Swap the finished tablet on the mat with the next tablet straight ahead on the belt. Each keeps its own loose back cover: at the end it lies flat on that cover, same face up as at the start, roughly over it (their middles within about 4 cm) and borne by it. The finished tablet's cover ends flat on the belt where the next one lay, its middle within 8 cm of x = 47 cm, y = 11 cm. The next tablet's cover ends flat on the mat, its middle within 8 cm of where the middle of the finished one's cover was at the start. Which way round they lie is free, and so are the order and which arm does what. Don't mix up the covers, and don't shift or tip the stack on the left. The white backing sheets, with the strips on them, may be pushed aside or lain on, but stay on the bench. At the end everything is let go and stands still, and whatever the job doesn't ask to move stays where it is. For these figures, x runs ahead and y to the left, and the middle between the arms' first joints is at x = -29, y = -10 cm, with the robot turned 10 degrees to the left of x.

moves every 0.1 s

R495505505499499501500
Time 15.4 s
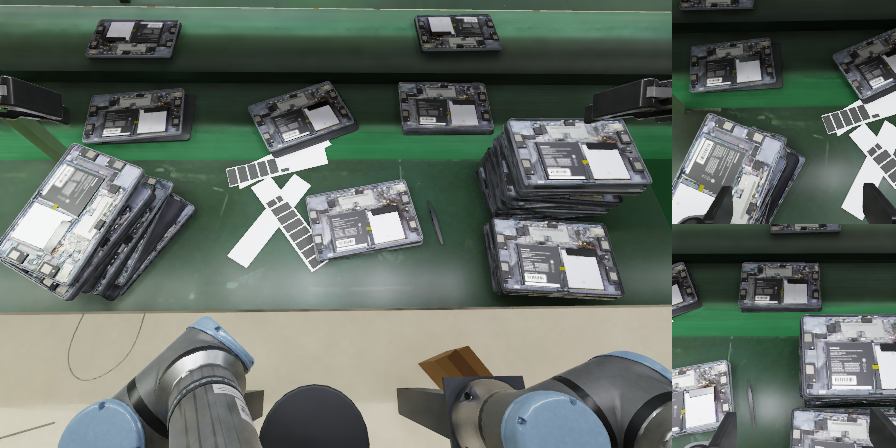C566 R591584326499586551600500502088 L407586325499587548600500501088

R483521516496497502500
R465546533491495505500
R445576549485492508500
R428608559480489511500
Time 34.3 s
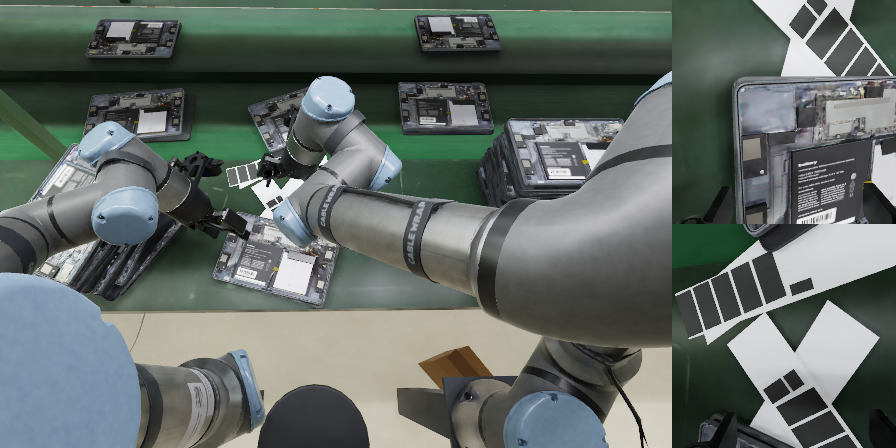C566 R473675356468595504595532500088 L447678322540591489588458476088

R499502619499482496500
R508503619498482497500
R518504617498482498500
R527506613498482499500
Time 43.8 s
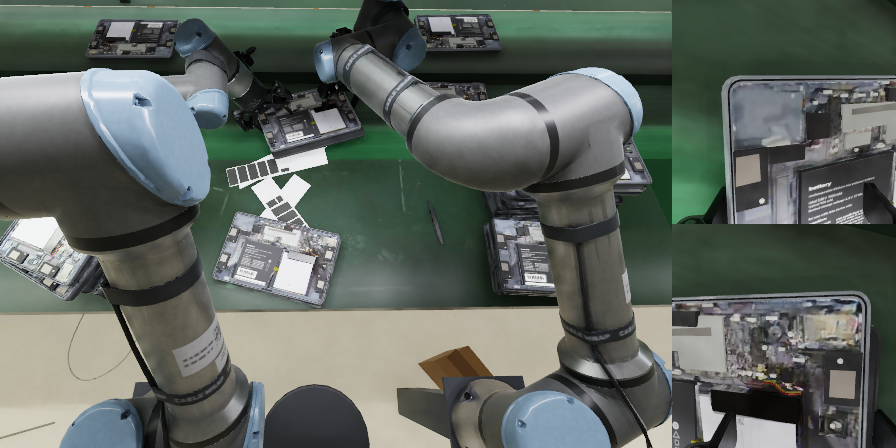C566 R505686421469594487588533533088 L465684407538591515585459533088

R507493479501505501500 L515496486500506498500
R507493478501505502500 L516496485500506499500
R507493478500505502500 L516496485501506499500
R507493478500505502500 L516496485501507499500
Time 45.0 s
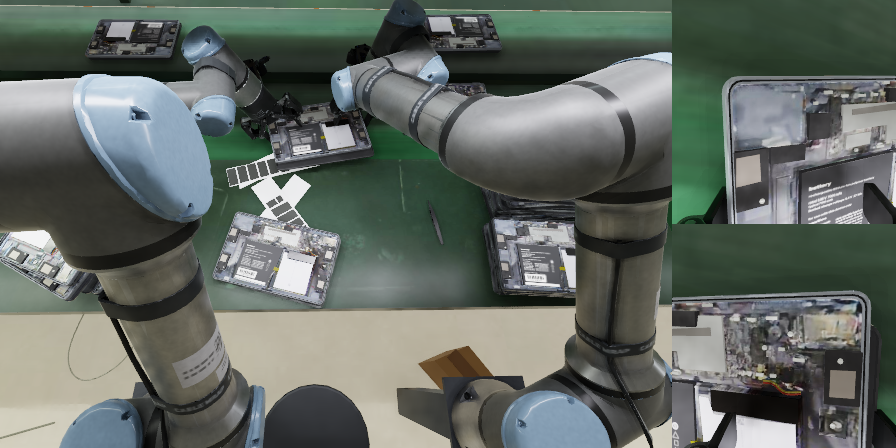C566 R513686407468594492592533521088 L472684398540591510588459522088

R507493479500505501500 L516497485501506499500
R507493479500505501500 L515497485501506499500
R507493479500505501500 L515497485500506499500
R506494482501504501500 L514496487500505499500
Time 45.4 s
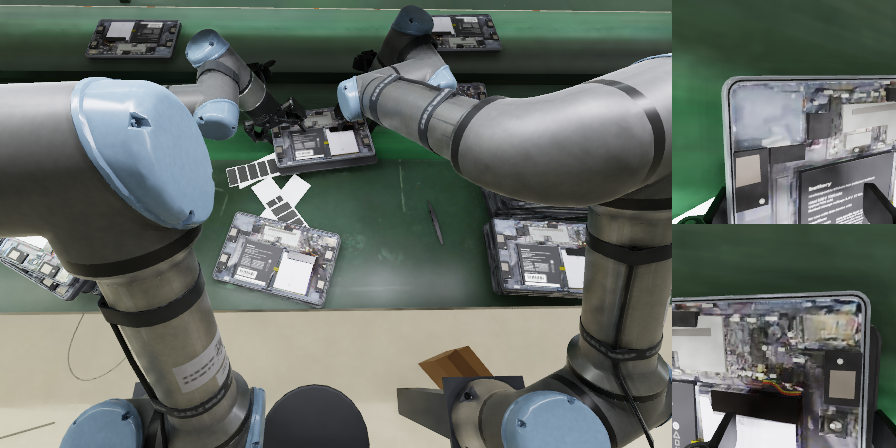C566 R515685402468594493593533517088 L474684395540591508589459518088

R506494482501504501500 L514496487500505499500
R506494481501504501500 L515496486500506499500
R506494480501505501500 L515497485500506499500
R507493480501505502500 L516497485501506498500
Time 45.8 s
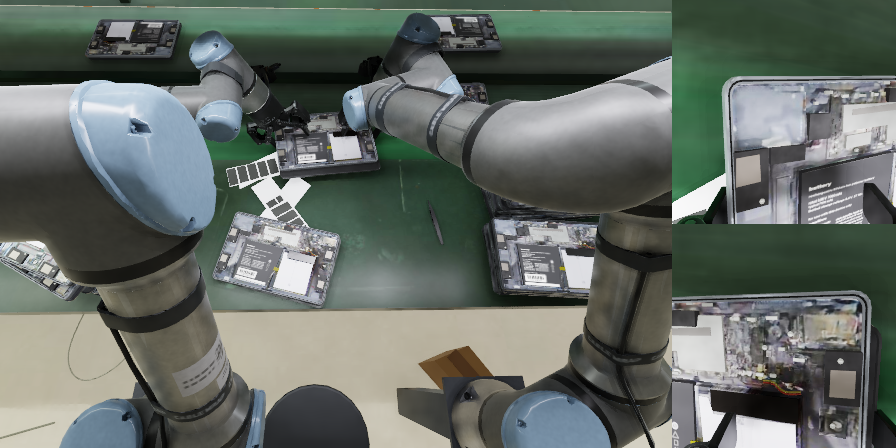C566 R518685397467594494593533514088 L476683392541591506590459515088

R507493479501505502500 L516497484501506498500
R507493479501505502500 L516497484500506498500
R507493479501505501500 L516497484500506499500
R507494480501505501500 L516497485500506499500
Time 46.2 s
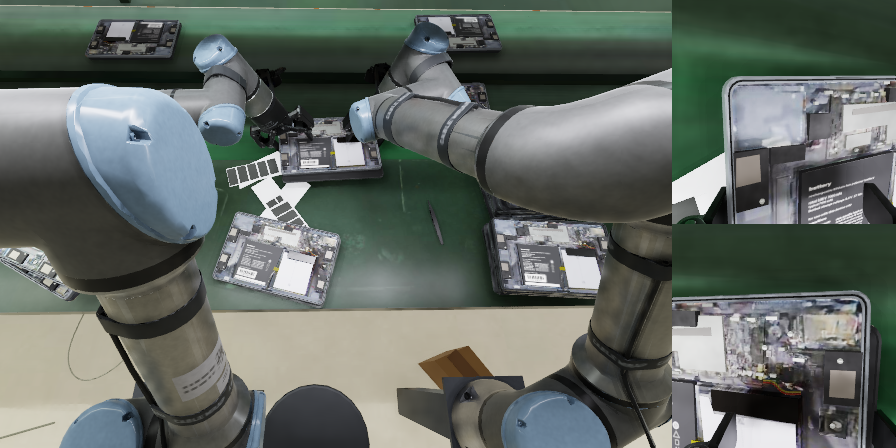C566 R521685392467594496594533509088 L479683388541591504590459510088

R507494480500505501500 L516497485500506499500
R507494480501505501500 L516497484500506499500
R507494479501505501500 L516497484500506499500
R507494479501505501500 L516498484500507499500
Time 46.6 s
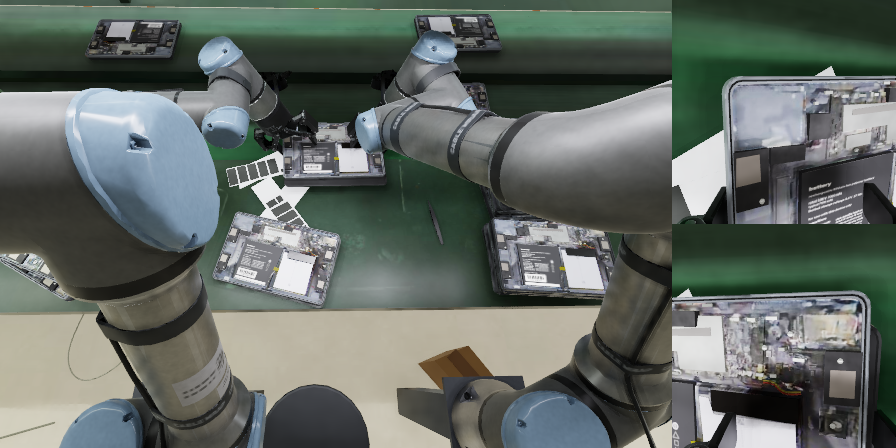C566 R523685387467594497594533505088 L482683385541591502591459507088

R507494479501505502500 L516498484500507499500
R507494479501505502500 L516498484500507499500
R507494479501505502500 L516498484500506499500
R507494480501505501500 L515498484501506499500
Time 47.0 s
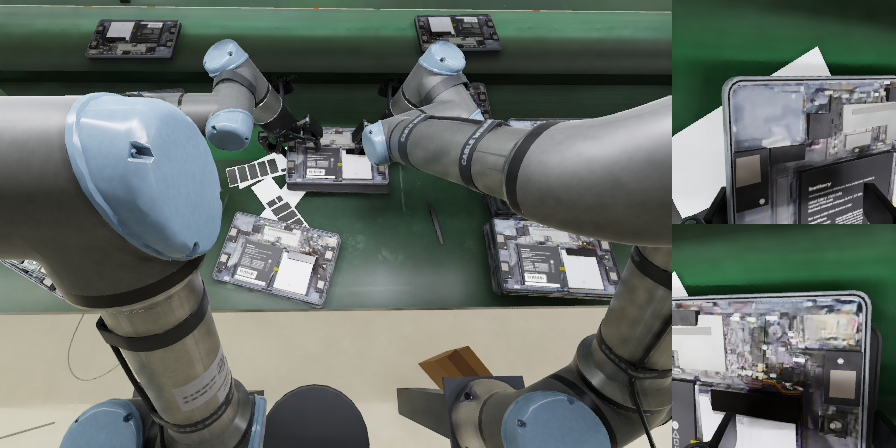C566 R526685381467594499594533501088 L484683382541591500591459502088

R507495480501505501500 L515498484501506499500
R507495480501505501500 L515499484500506499500
R507496480501505501500 L515499484500506499500
R507496480501505501500 L515499484500506499500
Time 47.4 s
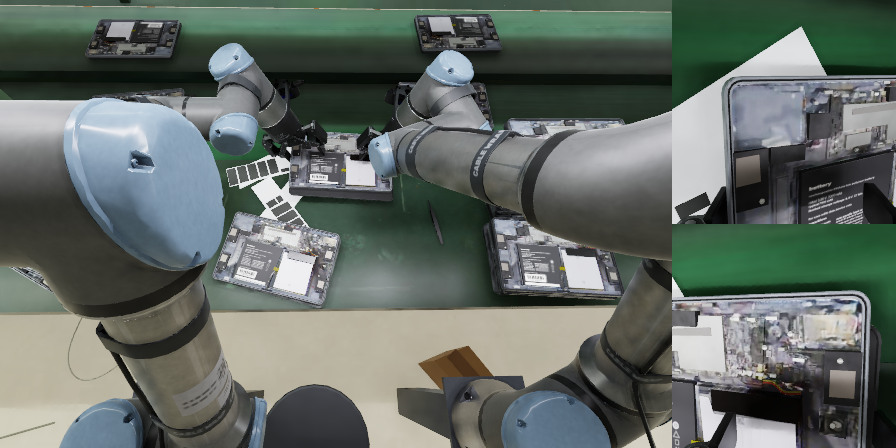C566 R529685376467594501594533496088 L487684378541591499591459498088

R507496480501505501500 L515499483500506499500
R507496479501505501500 L515499483500506499500
R507496479501505501500 L515499483500506499500
R507496480501505501500 L515499484500506499500
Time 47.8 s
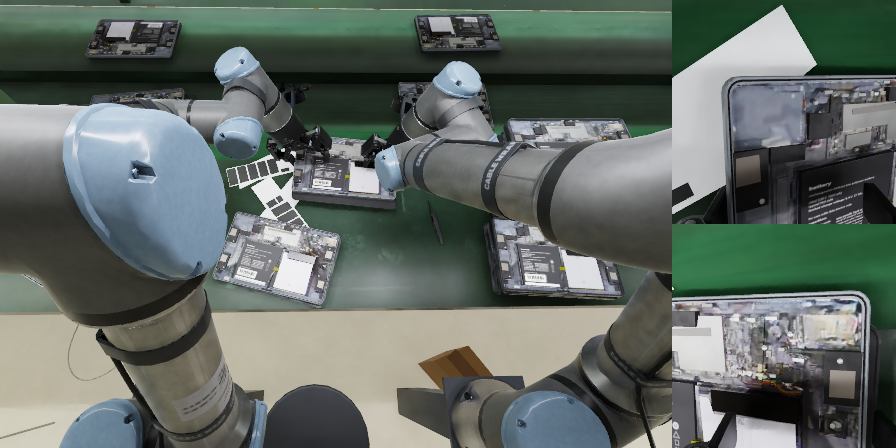C566 R531686371467594502594533492088 L490684375541591497591459493088

R507496480501505501500 L515500484500506499500
R507497480501505501500 L515500484500506499500
R507497480501505501500 L515500484500506499500
R507497480501505501500 L515500483500506499500
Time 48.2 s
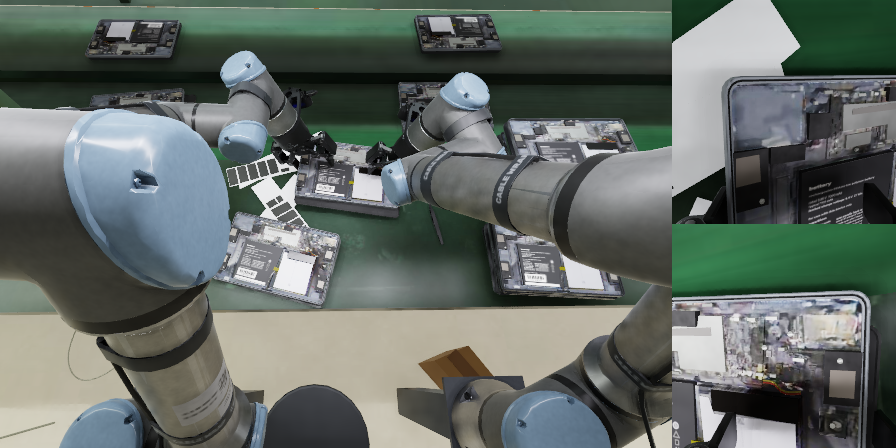C566 R534686366467594504594533488088 L492684372541591495590459489088

R507497480501505501500 L515500483500506499500
R507498479501505501500 L515501483500506499500
R507498479501505501500 L515501483500506499500
R507498480501505501500 L515501483500506499500
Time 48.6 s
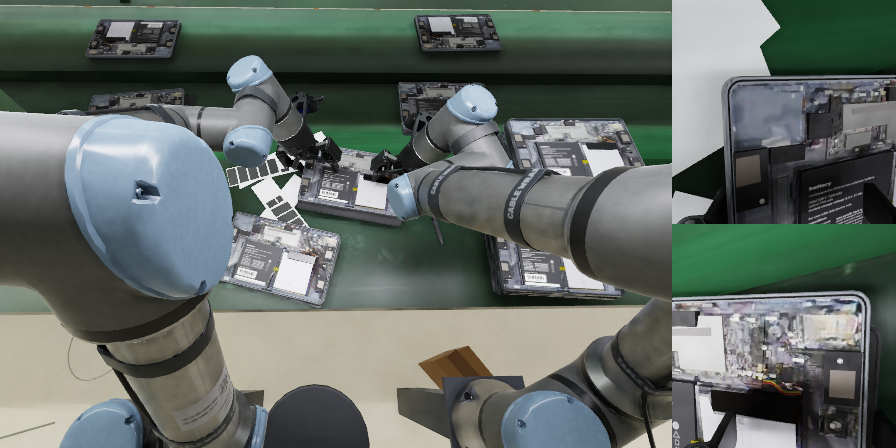C566 R536687360467594505593533483088 L495685368541591493590458485088

R504497485501504501500 L512500487500505499500
R504497486501504501500 L512500487500504499500
R504497487501504501500 L512500487500504499500
R504497486501504501500 L512500487500504499500
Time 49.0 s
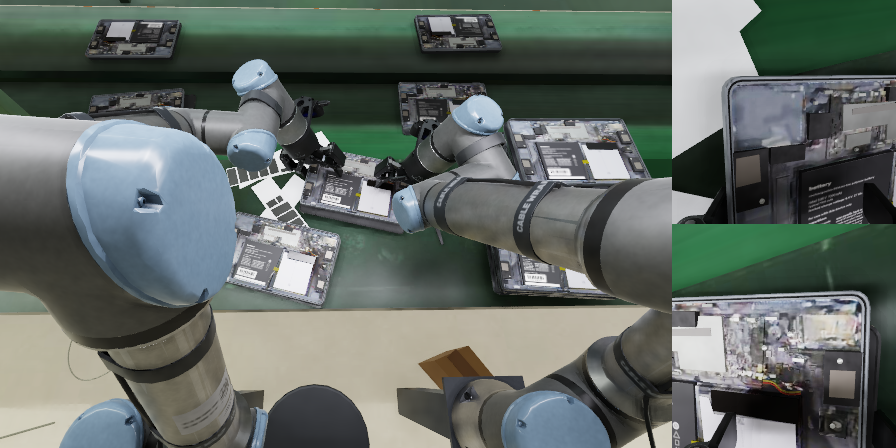C566 R538687356468594506592533480088 L498685365541591491589458482088

R504497486501503501500 L512500487500504499500
R504497487501503501500 L511500488500504499500
R503497488501503501500 L511500489500504499500
R502497490501503501500 L510500490500504499500
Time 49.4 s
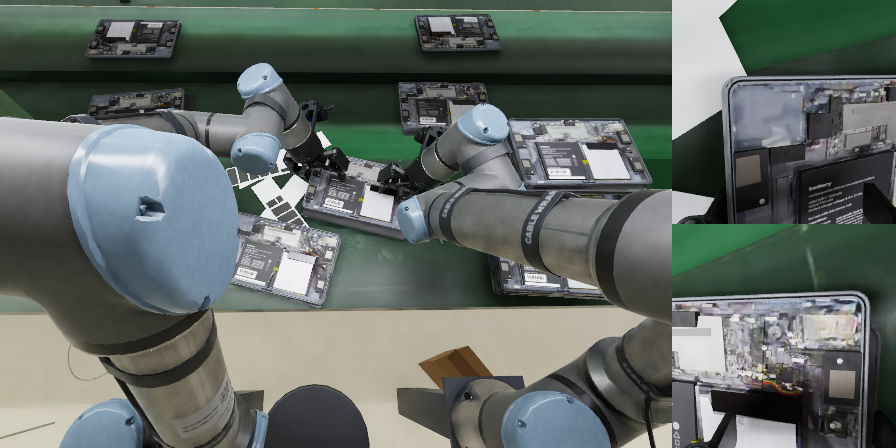C566 R540688352468594507592533477088 L499686363541591490588458479088

R502497491 L509500491500504499500
R501497492 L509500491500503499500
R501497493501502501500 L508500491
R500497495 L507500492
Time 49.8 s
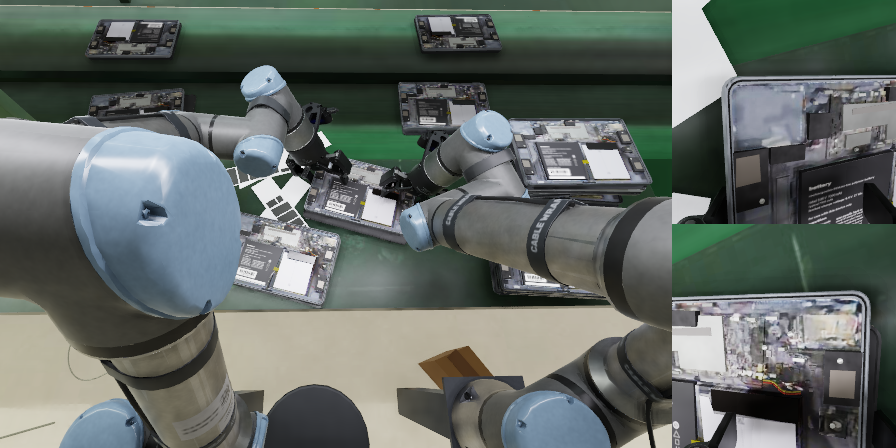C566 R541688350468594508591533475088 L501686361540591489588458477088

R499498497 L506500494
R498499499 L505501496
R499499500 L503502497
R499500501 L501502498
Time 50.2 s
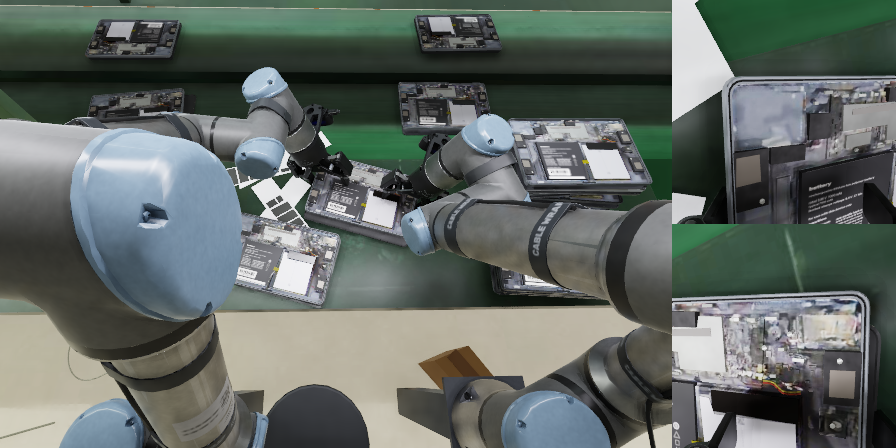C566 R541688349468594509591533474088 L501687361540591489588458477088

L501502498
R500500501 L500503498
R501499501 L499502499
R502499501 L498502499
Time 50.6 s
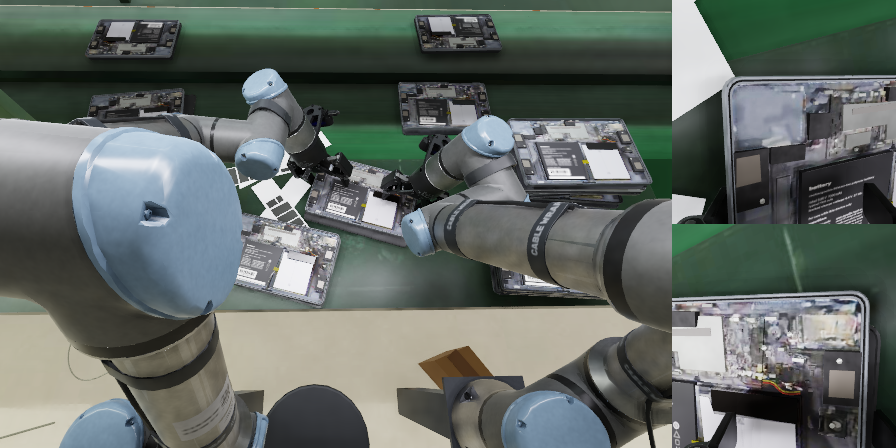C566 R541689349468594509591533475088 L501687360541591489588458477088

R502499501 L498502499
R502498501 L497501499
R503498500 L497500500
R503497500 L496499500
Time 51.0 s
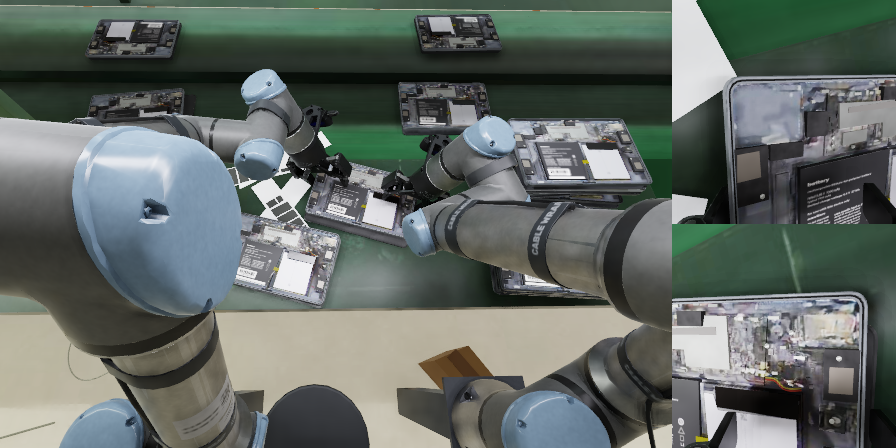C566 R542689349467594509591534475088 L501687361541591489588458476088

R504497500 L496499500
R504496500 L496498500
R504496500 L496498500
R504496500 L496497500
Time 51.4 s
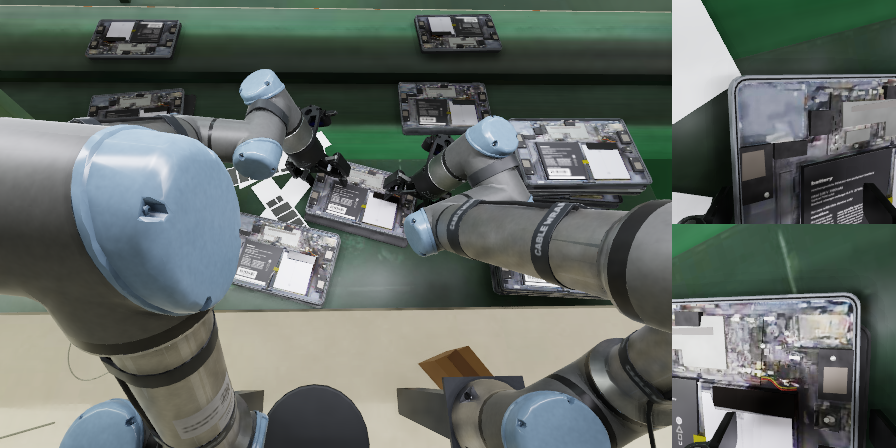C566 R543689349467594509591534475088 L500688361541591489588458477088

R504496500 L496497500
R503497500 L496497500
R502497500 L497497500
R501498500 L498498500
